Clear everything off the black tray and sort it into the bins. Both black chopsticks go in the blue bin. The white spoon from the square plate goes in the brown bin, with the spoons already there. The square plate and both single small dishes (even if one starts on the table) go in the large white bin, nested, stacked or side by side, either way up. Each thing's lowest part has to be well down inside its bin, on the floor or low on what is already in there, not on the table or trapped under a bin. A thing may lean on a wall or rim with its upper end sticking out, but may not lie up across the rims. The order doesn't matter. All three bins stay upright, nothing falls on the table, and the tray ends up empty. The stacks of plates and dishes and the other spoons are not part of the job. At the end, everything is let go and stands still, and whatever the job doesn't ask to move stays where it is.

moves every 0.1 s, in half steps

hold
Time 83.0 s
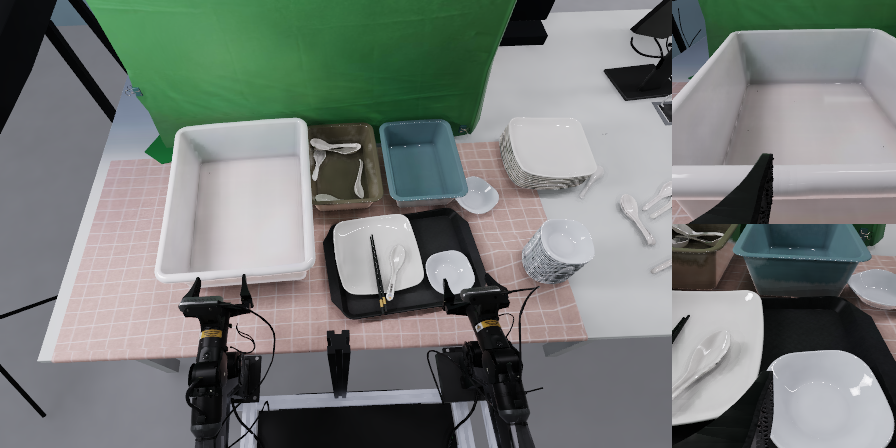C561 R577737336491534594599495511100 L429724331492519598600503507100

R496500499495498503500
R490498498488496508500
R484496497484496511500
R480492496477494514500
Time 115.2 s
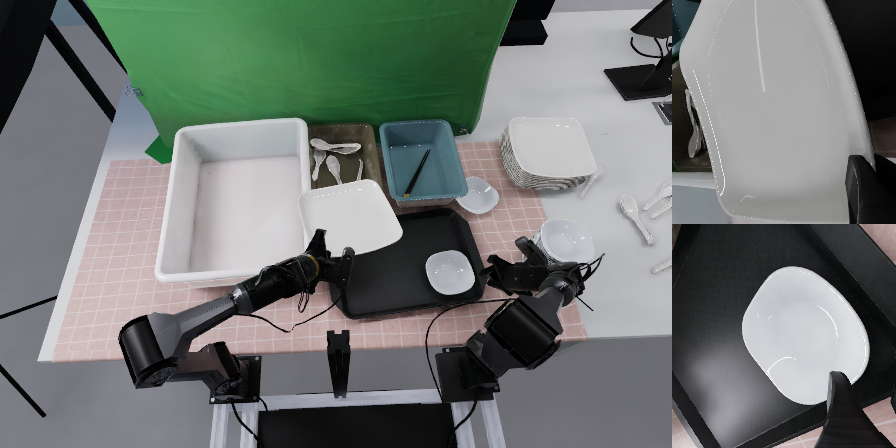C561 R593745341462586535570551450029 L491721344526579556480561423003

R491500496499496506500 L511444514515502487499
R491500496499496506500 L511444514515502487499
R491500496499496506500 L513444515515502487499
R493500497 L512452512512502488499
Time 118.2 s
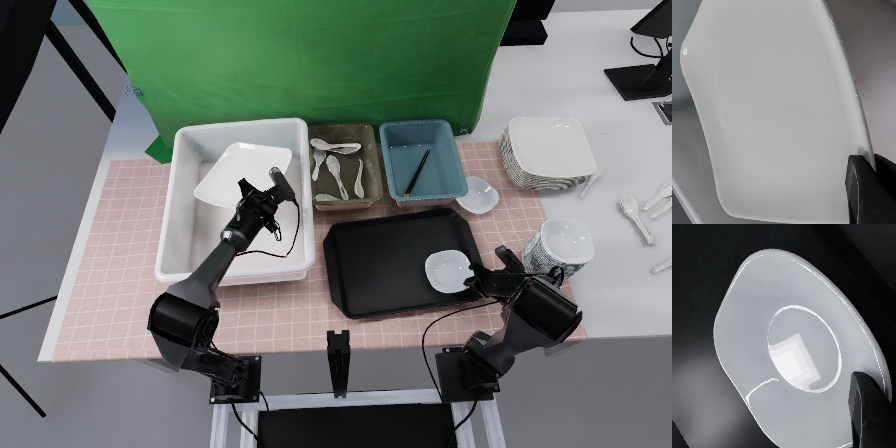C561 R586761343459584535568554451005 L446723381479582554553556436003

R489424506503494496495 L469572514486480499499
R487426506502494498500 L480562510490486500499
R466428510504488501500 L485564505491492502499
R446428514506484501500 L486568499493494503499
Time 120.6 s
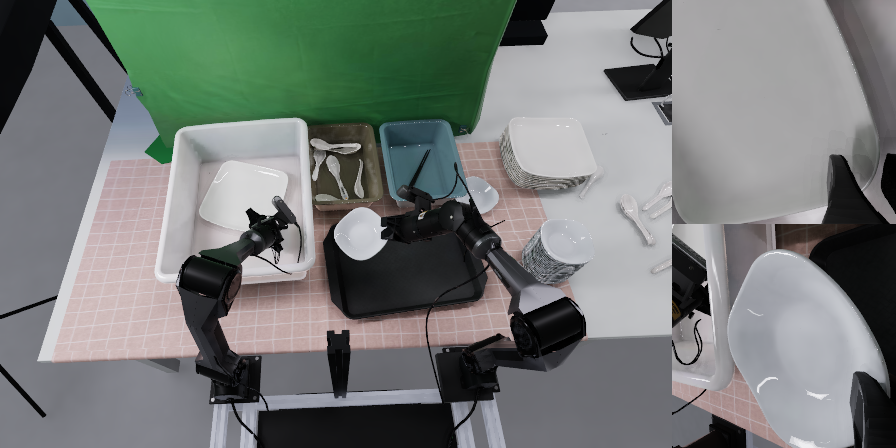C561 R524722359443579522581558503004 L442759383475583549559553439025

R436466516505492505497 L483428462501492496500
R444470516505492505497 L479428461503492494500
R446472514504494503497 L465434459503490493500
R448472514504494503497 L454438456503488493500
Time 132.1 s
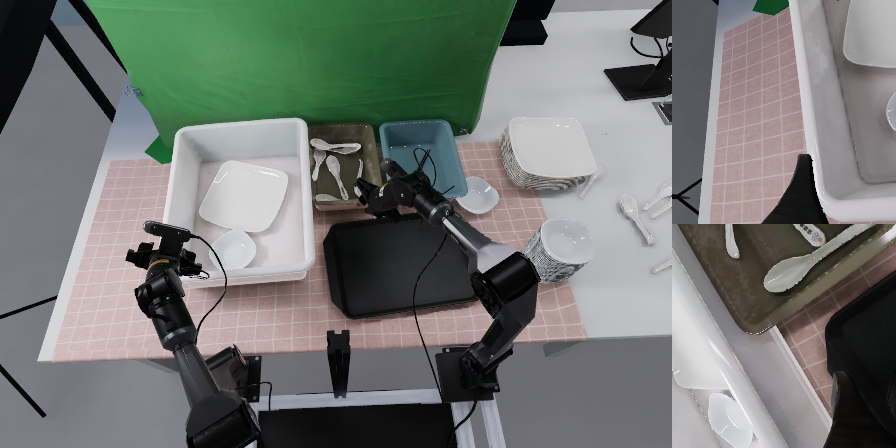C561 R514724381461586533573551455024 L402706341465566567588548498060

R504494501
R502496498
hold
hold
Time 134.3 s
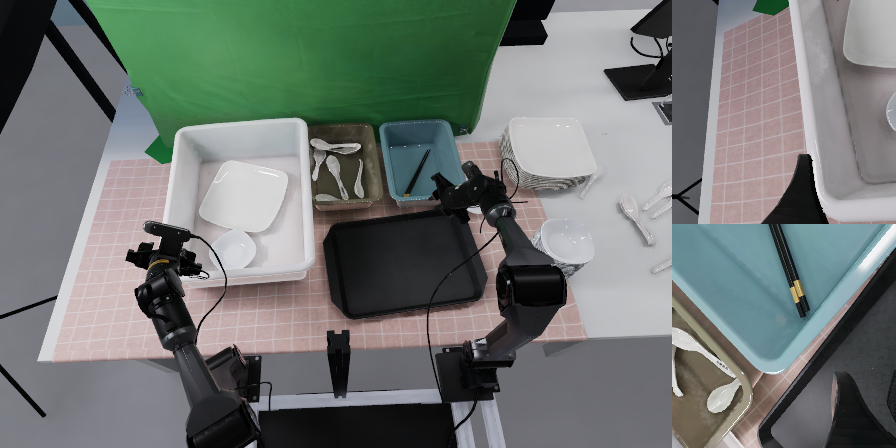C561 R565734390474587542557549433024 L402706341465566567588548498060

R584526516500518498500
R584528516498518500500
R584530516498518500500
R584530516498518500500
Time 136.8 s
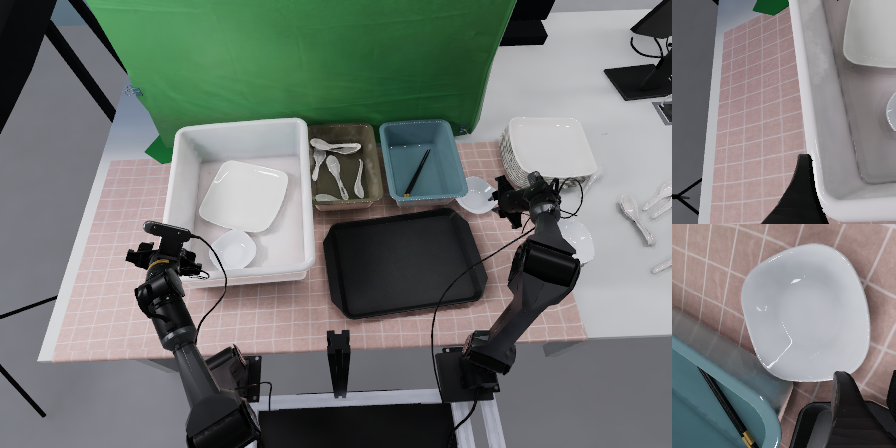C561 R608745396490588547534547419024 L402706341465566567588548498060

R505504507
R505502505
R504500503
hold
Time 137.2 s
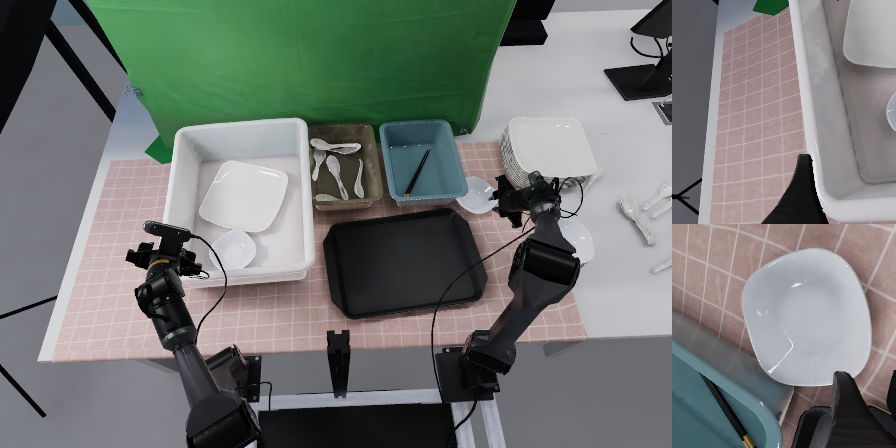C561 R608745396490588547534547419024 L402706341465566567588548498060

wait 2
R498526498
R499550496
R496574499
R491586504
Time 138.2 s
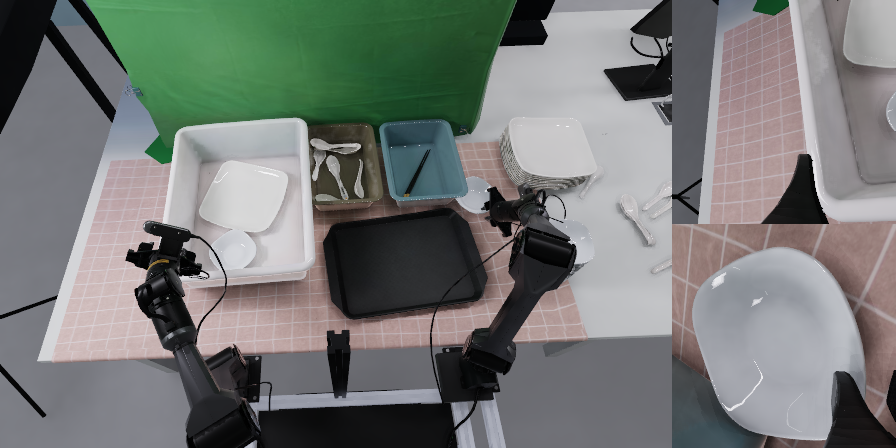C561 R608763399491588547533547419024 L402706341465566567588548498060

R489528514
R490516510
R493506507
R493500503
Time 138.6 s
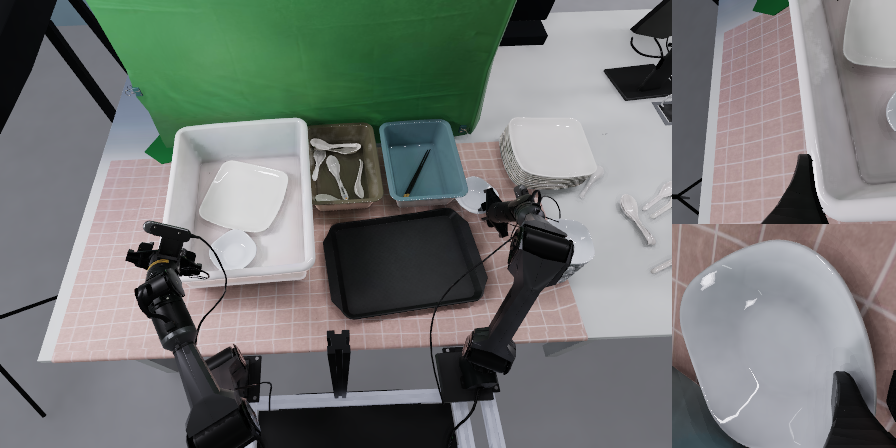C561 R608766400491588547533547419024 L402706341465566567588548498060

R493498503
R494500501
R492500500500500502475
R494500501500500502475
R494500499500500502490
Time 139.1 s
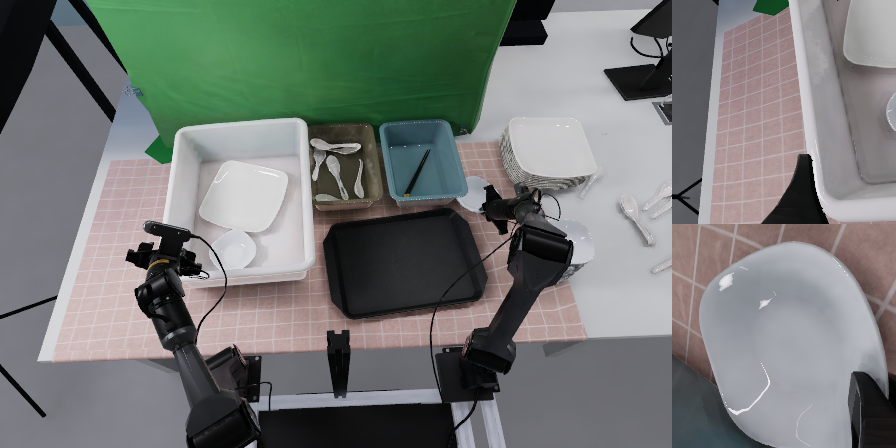C561 R607764402491587549533549420006 L402706341465566567588548498060

R496512491496500501495
R496512491496500501495
R496512491496500501495
R506490489496502501495
R514468489498506502495
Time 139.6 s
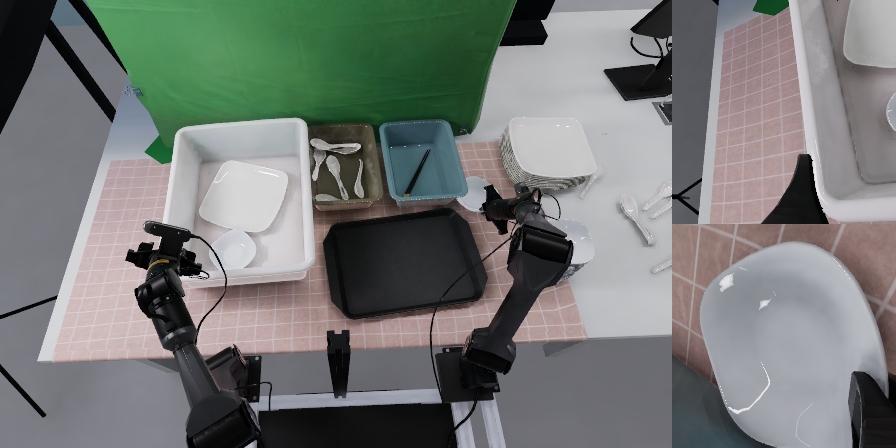C561 R607764402491587549532549419006 L402706341465566567588548498060

R536434485498512502495
R558402483498518502495
R553374488500514500500
R538352495502510498500
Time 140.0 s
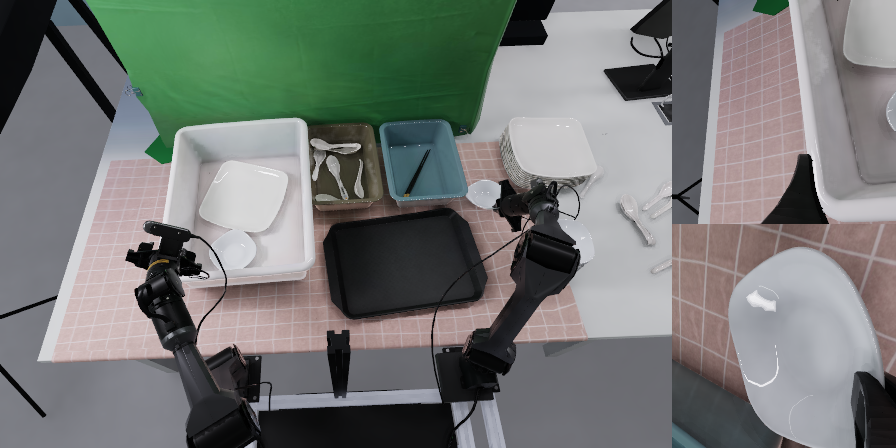C561 R614752398493589545525545415003 L402706341465566567588548498060

R496344501505498497500
R461344503506492499500
R437372498506488499498
R425396496504486501498
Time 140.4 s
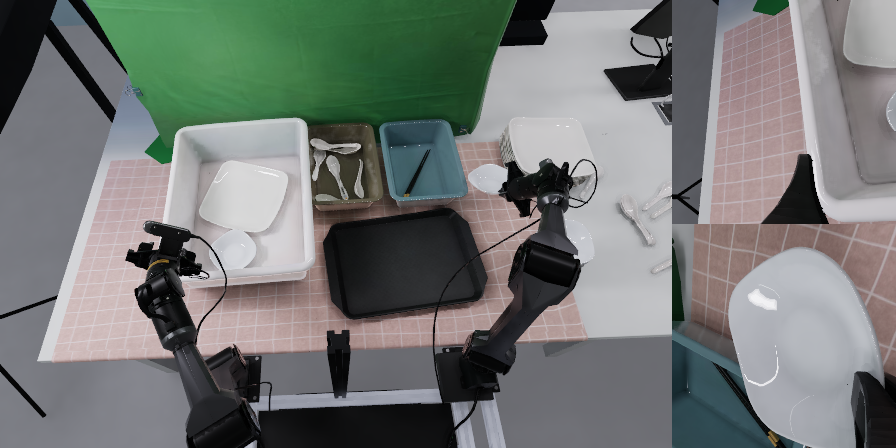C561 R609733398492589545528545416003 L402706341465566567588548498060

R424416493504486501498
R424426493506486499498
R422432493508484500498
R422436493508484500498
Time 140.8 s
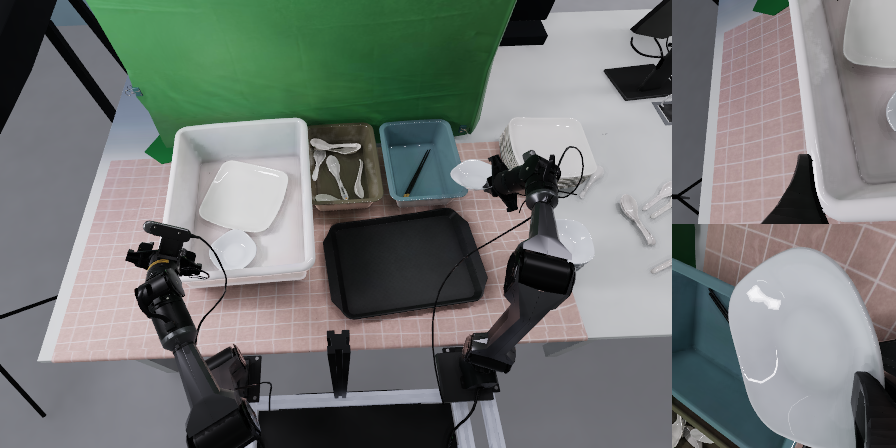C561 R596726397487589543535545418003 L402706341465566567588548498060

R448448494508490500498
R452454495506492499498
R452456495506492501498
R452458495506492501498
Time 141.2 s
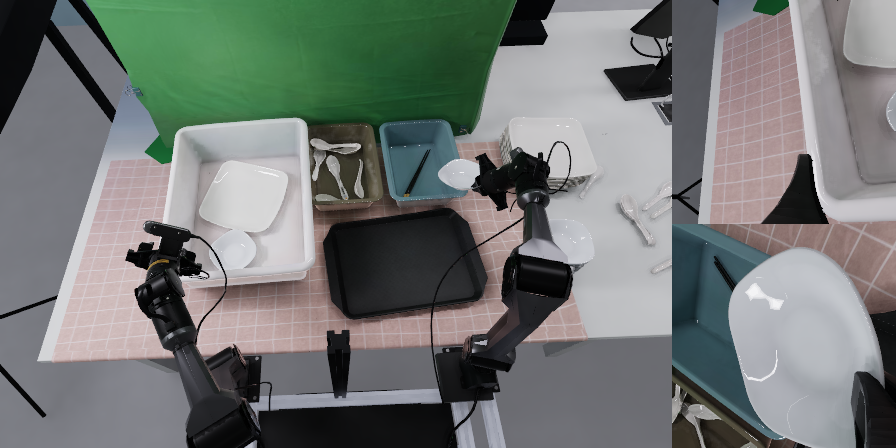C561 R587724395484590541539544419003 L402706341465566567588548498060

R456458495508492502498
R464458497510492500498
R470460498510494500498
R476464497508496500498
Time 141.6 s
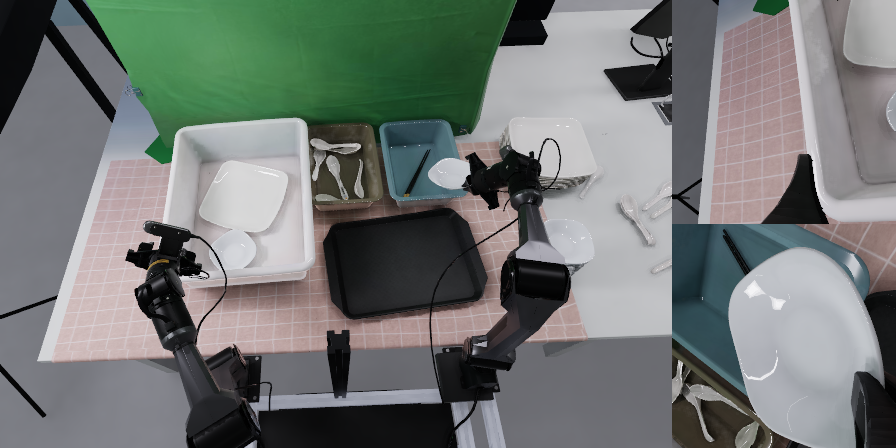C561 R581722395482589542543545422003 L402706341465566567588548498060

R478466498506496501498
R484468497506498499498
R484466497508498500498
R482464499508496500498
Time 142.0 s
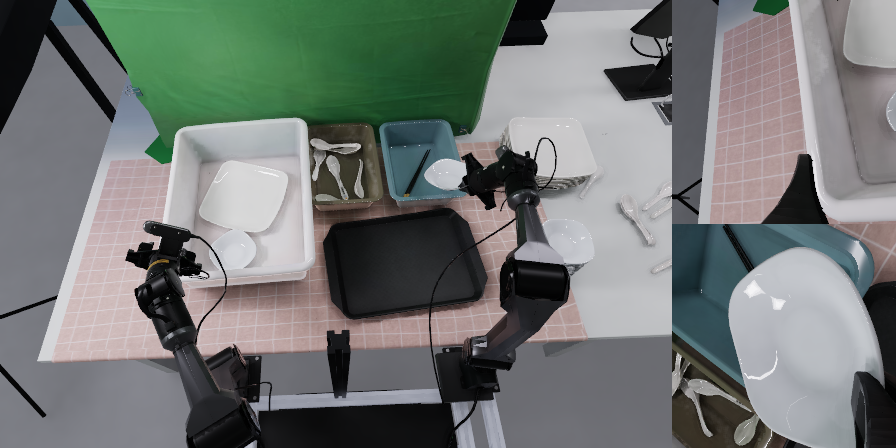C561 R579721394481589541544545422003 L402706341465566567588548498060

R484466499508496502498
R488468500508498502498
R494468501508500500498
R496468501508500500498
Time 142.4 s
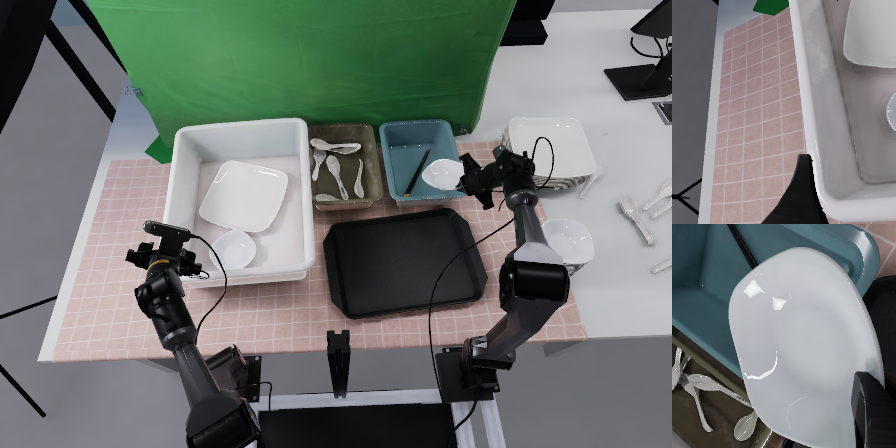C561 R578721394481589540544545422003 L402706341465566567588548498060

R498468502508500500498
R498468502508500500498
R498472502508500502498
R498480502
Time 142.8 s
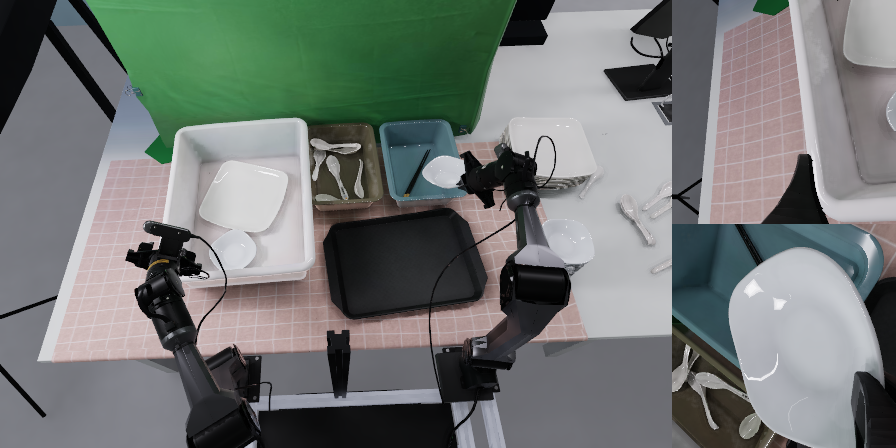C561 R577718394481588543544547423003 L402706341465566567588548498060

R498490502
R498496502
hold
hold
hold
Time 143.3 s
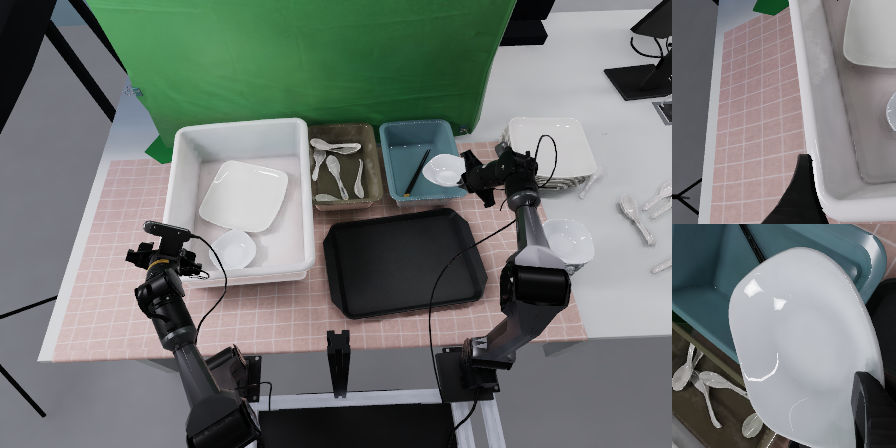C561 R577717394481588544544547424003 L402706341465566567588548498060

hold
hold
hold
R471498494500492500498
R441494490500488500498
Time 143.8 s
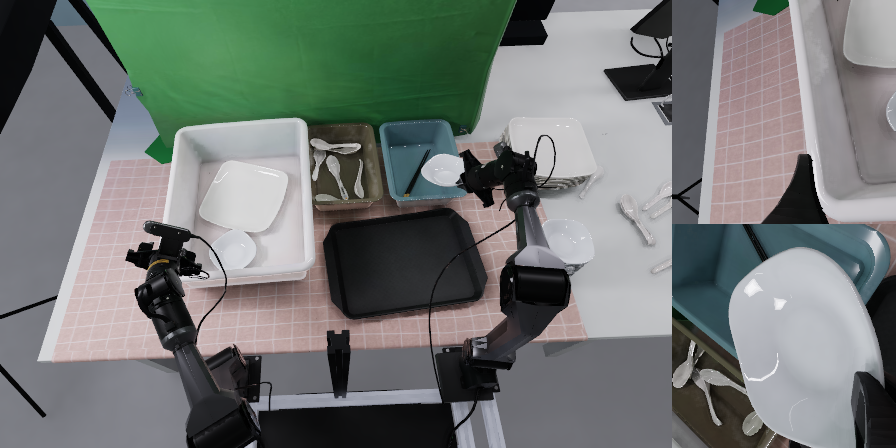C561 R575717394480588544546548425003 L402706341465566567588548498060

R423492487498484502498
R420492484498486502498
R420492482498486502498
R424494483500486502498
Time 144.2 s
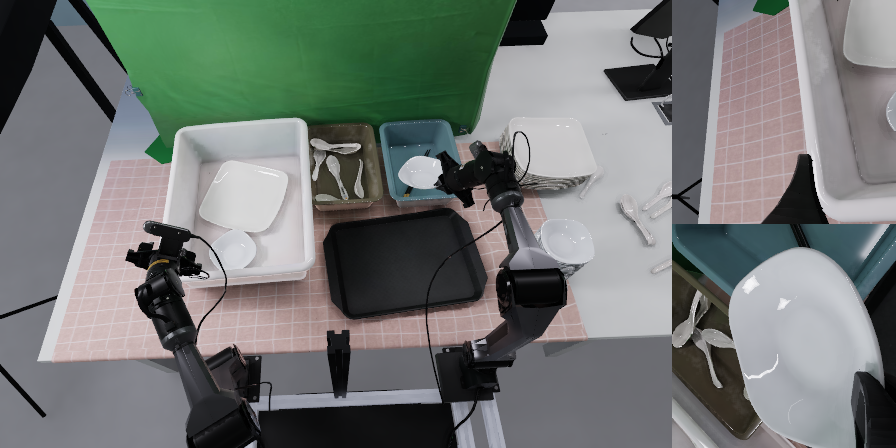C561 R560716391473588540552548429003 L402706341465566567588548498060

R424494483500486502498
R421494485500486500498
R421494485500486500498
R421496485500486500498
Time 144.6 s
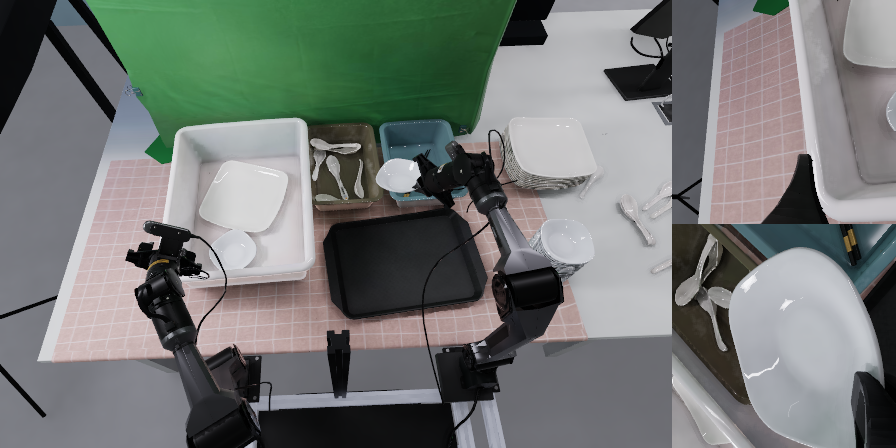C561 R546714388468587538558550435003 L402706341465566567588548498060

R421500485498486502498
R423504487498488502498
R421508487498488502498
R421508487498486500498
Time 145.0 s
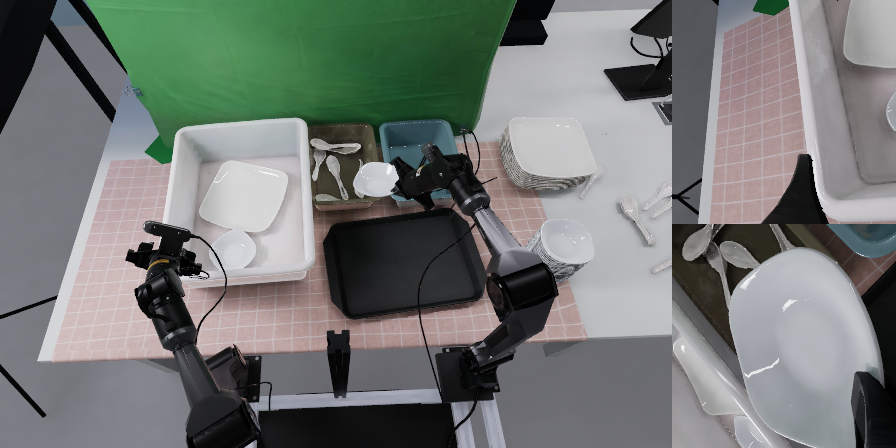C561 R532712385463586535563551441003 L402706341465566567588548498060

R421508489498486500498
R421508489500488500498
R421510487498488500498
R421510487500488500498
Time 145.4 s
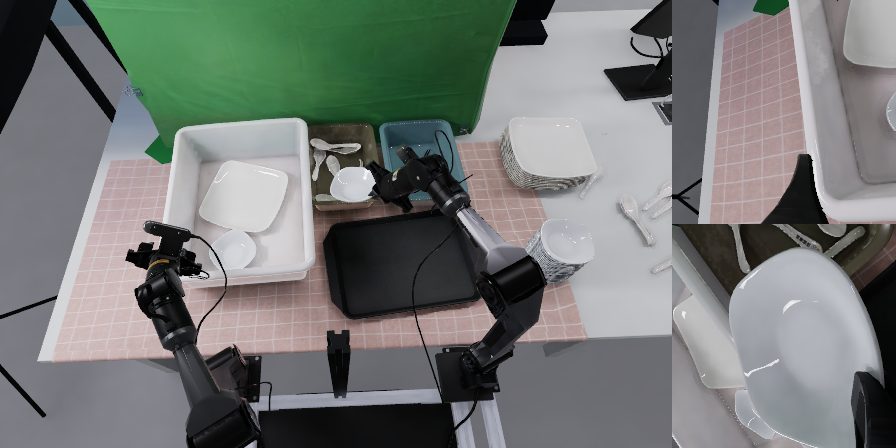C561 R517712382459586531567551447003 L402706341465566567588548498060

R421508489500488500498
R419510486500488500498
R419510488500488500498
R419512486500486500498
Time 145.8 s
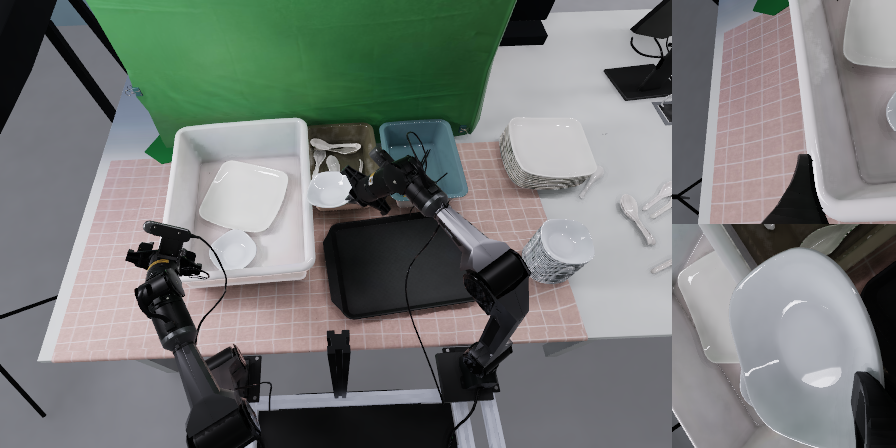C561 R503712379455585528571553453003 L402706341465566567588548498060

R420514484500486500498
R422516483500488500498
R422518483500488500498
R420520482500488500498
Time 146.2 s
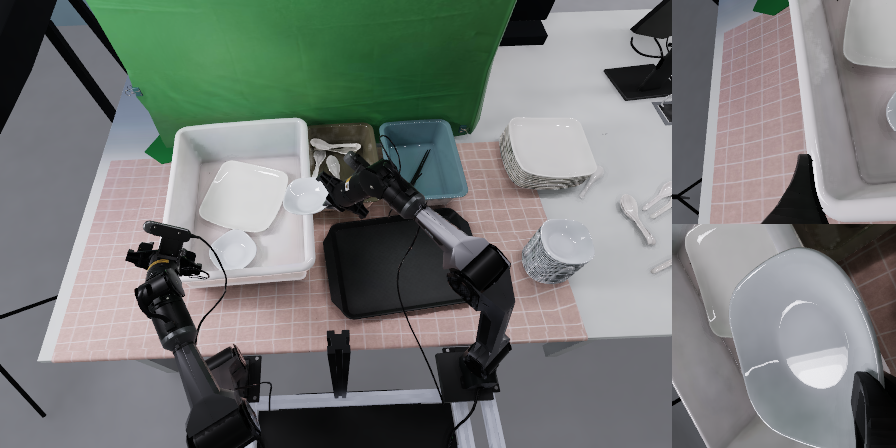C561 R489713375451584524574554460003 L402706341465566567588548498060

R421520485500488500498
R422522483500488500498
R422524483500488500498
R422526483502488500498
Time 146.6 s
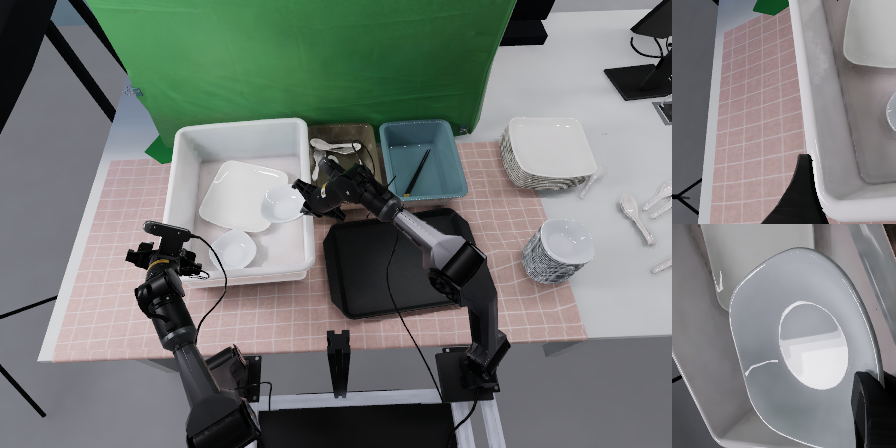C561 R475715372448583520576556467003 L402706341465566567588548498060

R422528481502488500498
R422532481502488500498
R424532481502488500498
R426538481502486500498
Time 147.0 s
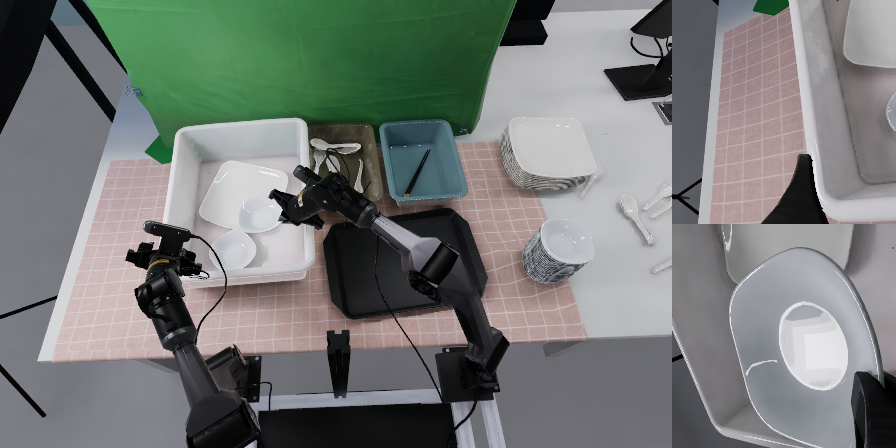C561 R461719368445582517577558474003 L402706341465566567588548498060

R426542481502486500498
R428544482502486500498
R432554483502486500498
R436562485502486502498
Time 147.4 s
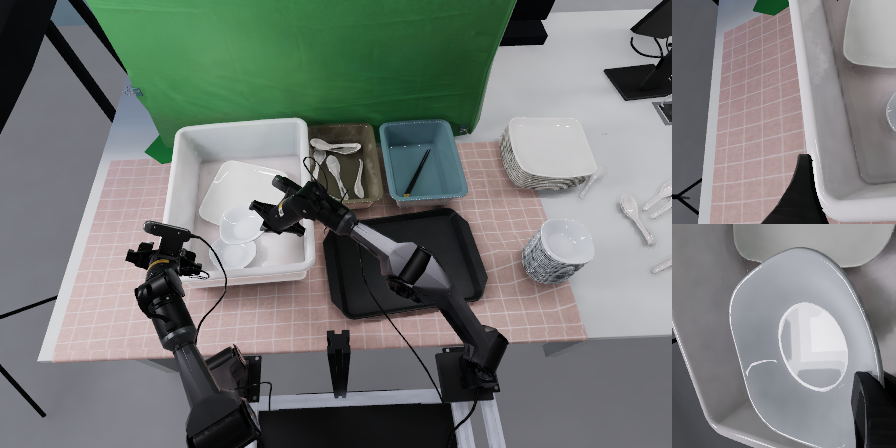C561 R449726365443581513579559481003 L402706341465566567588548498060

R440566486502486502498
R445570491502486502498
R448574494501488504498
R452574497501488504498
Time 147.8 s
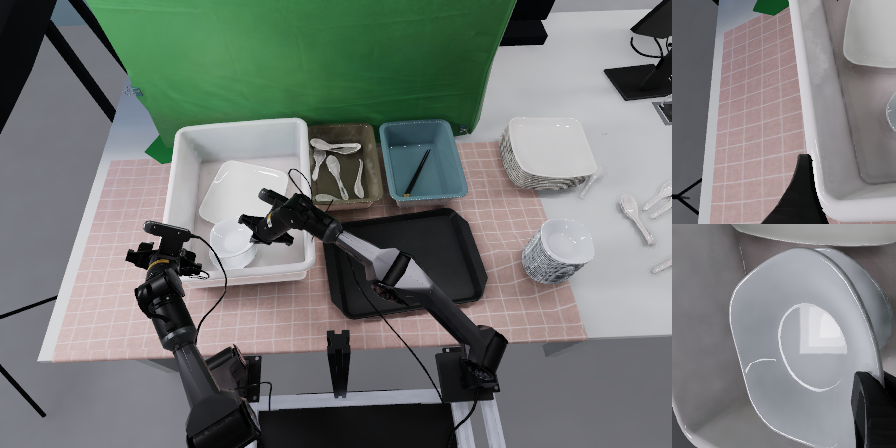C561 R441738362441581508579559487003 L402706341465566567588548498060

R459578500501492504498
R465582503501494504498
R473570505
R480556506
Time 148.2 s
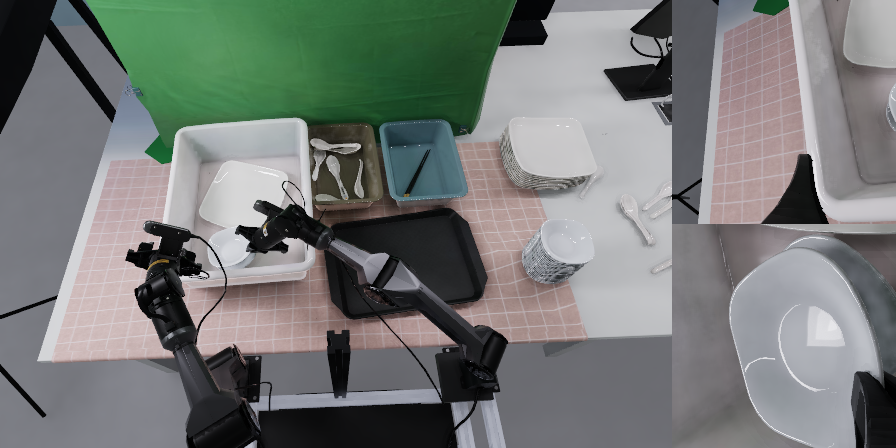C561 R437751362441580505580560490003 L402706341465566567588548498060

R485544505
R489524504
R491514502
R493510503502500500517
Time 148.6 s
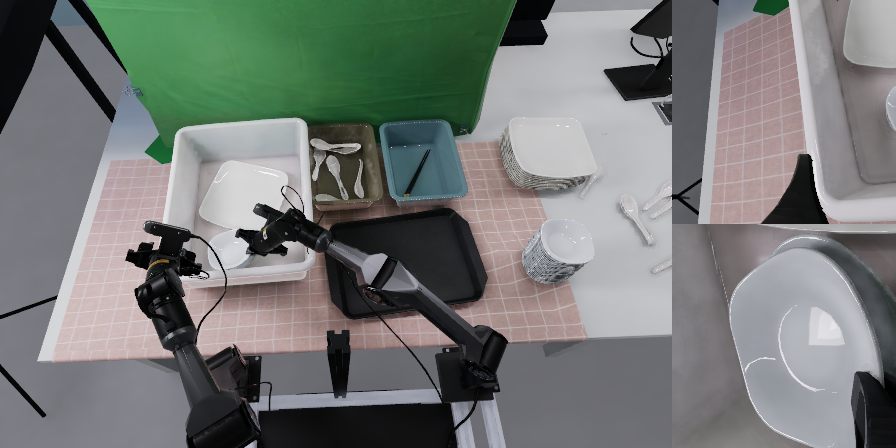C561 R435754362440580505579561490005 L402706341465566567588548498060

R495506503502500500517
R498508502502502500511
R500512500
R500506502
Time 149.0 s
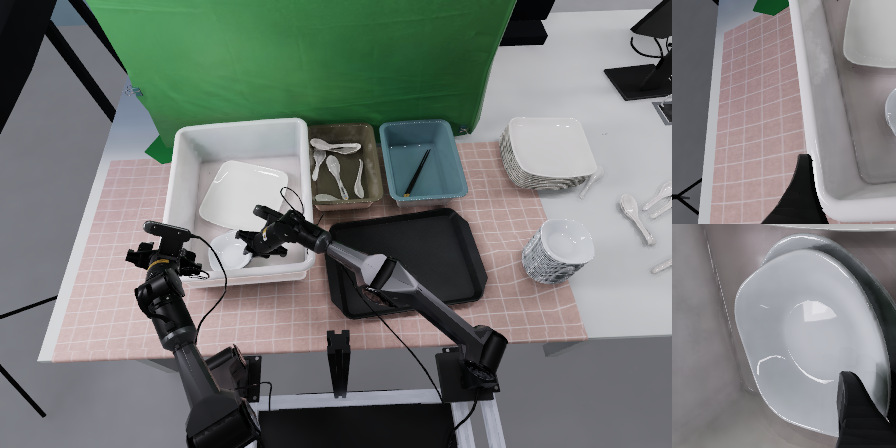C561 R435756362440580505579560490018 L402706341465566567588548498060

R497496504
R512464502
R527434499
R534400494505500507500
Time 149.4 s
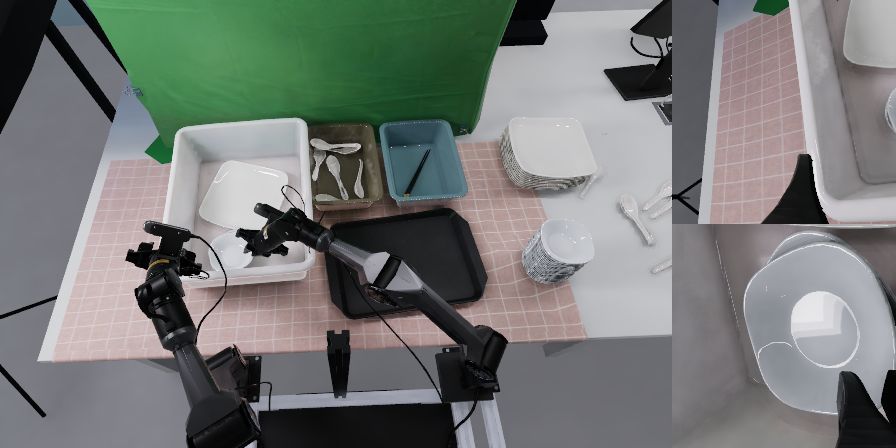C561 R437750361440580506579561490018 L402706341465566567588548498060

R536380493508500514500
R535376488509500518521
R534378484508500520521
R531394486509500518529
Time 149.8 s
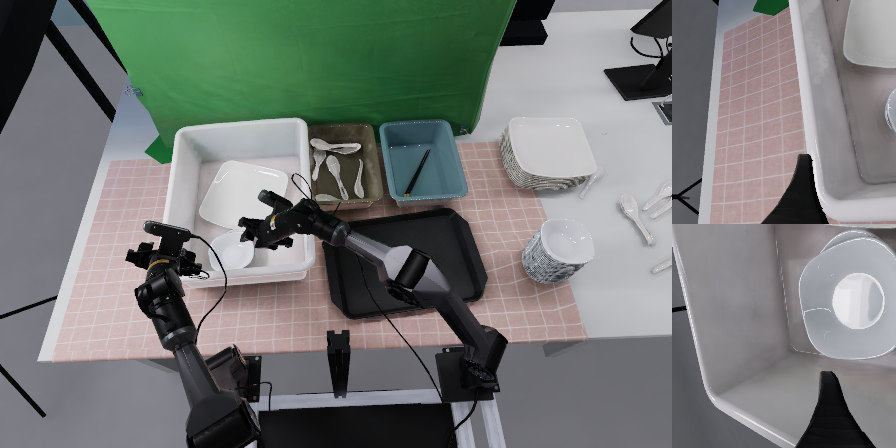C561 R442728358432573510572569494044 L402706341465566567588548498060

R529408487509500518521
R520448494504500511509
R510480500
R506502503
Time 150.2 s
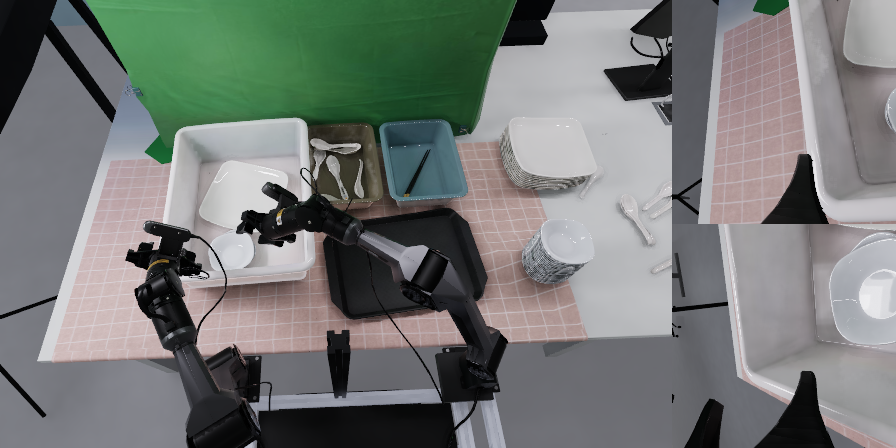C561 R444718356427567512568574497059 L402706341465566567588548498060

R505510505
R505508505
R505506505
R503506505
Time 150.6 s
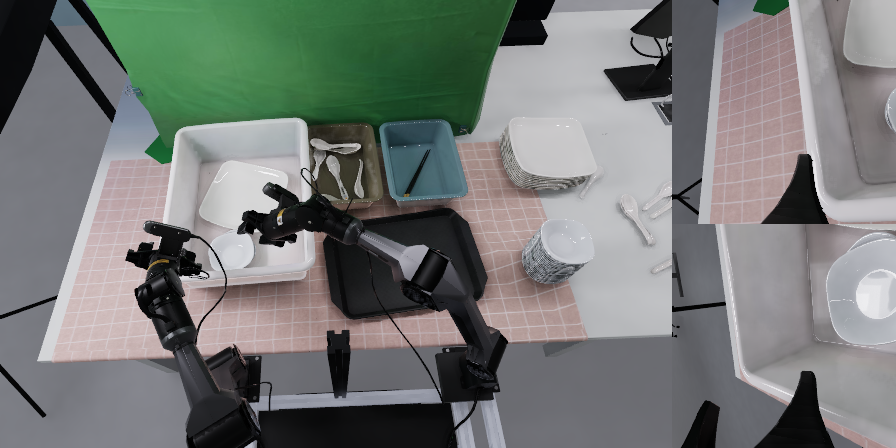C561 R444719357427568511568573496059 L402706341465566567588548498060

R504504503
hold
hold
hold
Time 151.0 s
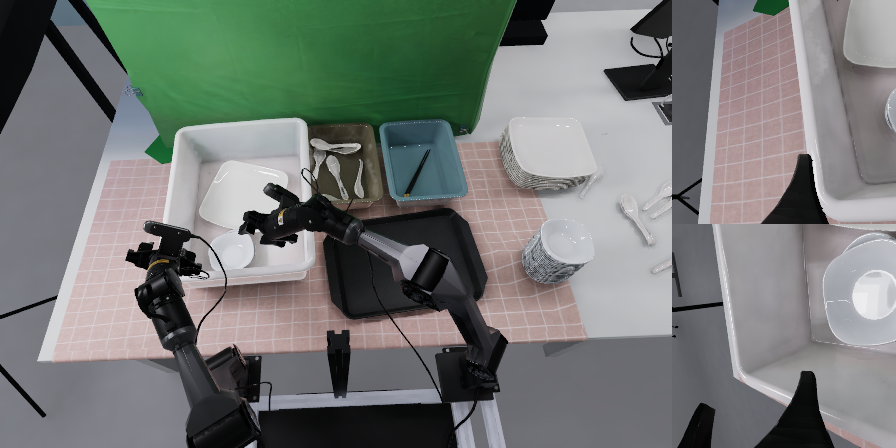C561 R445719357428568511568573496059 L402706341465566567588548498060

R500496500
hold
hold
hold
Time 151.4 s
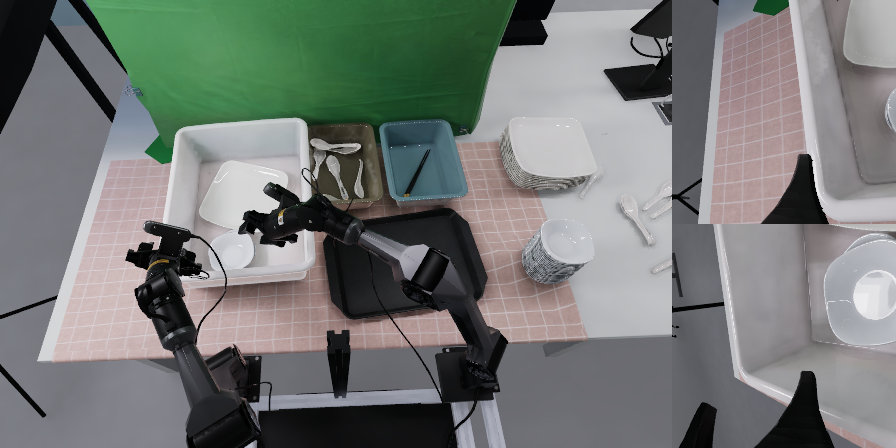C561 R445719357428568511568573496059 L402706341465566567588548498060

hold
hold
hold
hold
